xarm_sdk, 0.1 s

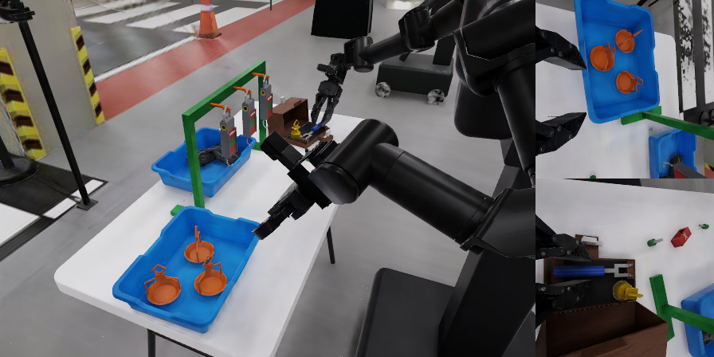R 463 -405 61, 13 55 -83, 97 -24 0, 30. L 370 352 162, 60 -6 -80, -9 -100 1, 66. Camera 114 933 721, 32 -76 -57, -92 -39 0
right.set_servo_cartesian([463.4, -405.4, 60.5, -179.8, -34.3, 76.1])
right.set_gripper_position(248)
left.set_servo_cartesian([369.9, 352.1, 162.1, 179.6, -36.9, -4.6])
left.set_gripper_position(537)

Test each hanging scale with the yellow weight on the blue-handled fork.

right.set_servo_cartesian([465.0, -401.3, 54.6, -179.9, -34.4, 76.1])
right.set_gripper_position(238)
left.set_servo_cartesian([369.7, 352.2, 161.9, 179.5, -36.9, -4.6])
left.set_gripper_position(540)
